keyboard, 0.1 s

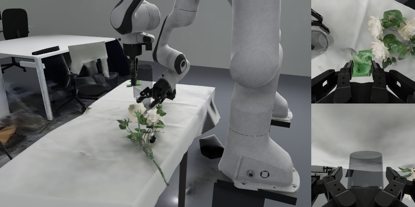R -52 491 1292, -64 48 -59, 68 0 -74, 85. L -87 322 1123, 2 100 1, 2 1 -100, 33. Camera 526, 0 35 94, 100 -1 0

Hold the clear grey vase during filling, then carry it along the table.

R> d1 x4 L> a13 w2 q2 l1 x33
